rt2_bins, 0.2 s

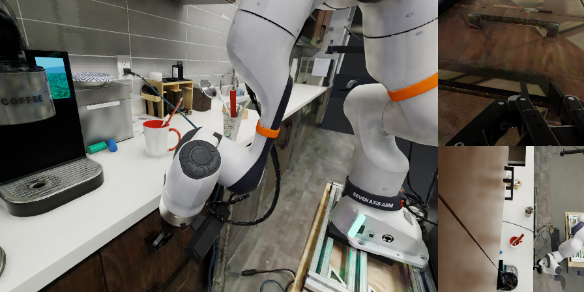R 407 323 88, 39 -18 -91, -4 98 -21, 29. Camera 91 629 554, 47 -78 -40, -83 -55 9

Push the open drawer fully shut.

0 128 128 128 128 128 128 174
